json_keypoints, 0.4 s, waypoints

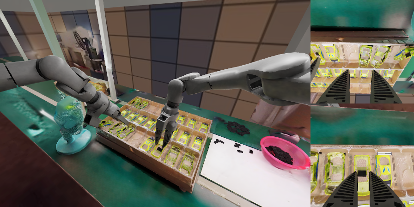R 503 -1 107, -17 23 -96, 54 84 10, 32. L 579 211 211, 43 -26 -87, 52 86 0, 64. Base. Camera 49 24 670, 84 0 -55, 0 -100 -1
{"right": {"points": [522.8, -28.3, 221.9, 488.6, -22.9, 104.1, 516.5, 20.6, 109.5]}, "left": {"points": [527.2, 241.6, 314.4, 600.3, 246.4, 210.5, 556.9, 174.6, 210.5]}, "base": [0.0, 0.0, 0.000]}

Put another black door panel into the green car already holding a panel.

{"right": {"points": [513.8, -21.3, 253.0, 490.2, -29.7, 132.9, 517.3, 13.9, 135.5]}, "left": {"points": [527.1, 241.7, 314.4, 600.5, 246.7, 210.5, 556.6, 174.2, 210.6]}}
